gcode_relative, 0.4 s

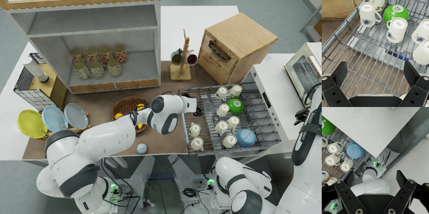R 137 -585 431, -1 0 -100, -73 -68 1, 88. L 382 -213 252, 36 -66 -66, -88 -48 0, 88. Camera -89 18 1090, 49 -2 -87, -5 -100 0

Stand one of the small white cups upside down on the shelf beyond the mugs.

T1 G91 G1 X0.0 Y0.0 Z0.0 A0.0 B0.0 C0.0 S88.0
T2 G91 G1 X-18.5 Y-80.8 Z-36.0 A0.1 B-0.1 C-0.9 S88.0
